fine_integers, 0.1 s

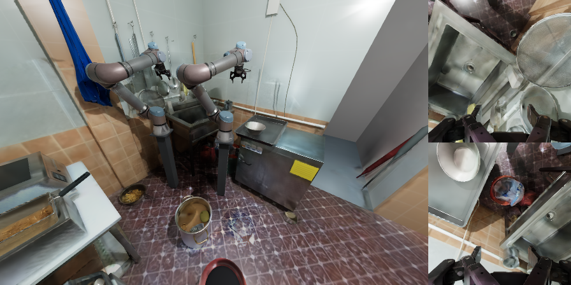R 371 -363 428, 45 0 -89, -6 100 -2, 81. L 375 375 431, 47 4 -88, -4 100 3, 78. Camera -993 -372 600, 83 14 -54, 17 -99 1
37126,-36340,42757,-831,26766,-145,8139,37452,37475,43073,-406,26485,494,7848

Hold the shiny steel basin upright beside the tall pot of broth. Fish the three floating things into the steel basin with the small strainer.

37492,-39926,37199,-4307,28289,519,4349,41965,37468,45648,-2400,26181,1508,4337
